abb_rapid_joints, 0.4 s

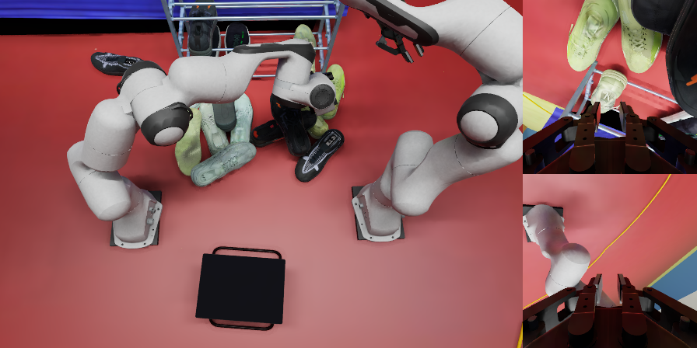R joints 76 -20 -39 -104 -26 36 -25, 266 -415 536, -53 -61 -59, 36 -79 49, 21. L joints -59 33 -9 -91 59 132 10, 399 -208 222, 66 -8 -75, -24 92 -31, 26. Camera -317 1 1293, 32 -1 -95, -3 -100 1
T_ROB_R: MoveAbsJ [76.5,-20.2,-39.0,-104.4,-26.2,36.1,-24.8], vmax, fine, tool0;
T_ROB_R: g_MoveTo 20.7;
T_ROB_L: MoveAbsJ [-58.6,32.9,-9.2,-91.5,58.9,131.9,10.5], vmax, fine, tool0;
T_ROB_L: g_MoveTo 25.5;

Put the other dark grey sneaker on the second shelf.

T_ROB_R: g_MoveTo 20.6;
T_ROB_L: MoveAbsJ [-64.4,22.4,-11.7,-104.5,57.5,123.9,0.0], vmax, fine, tool0;
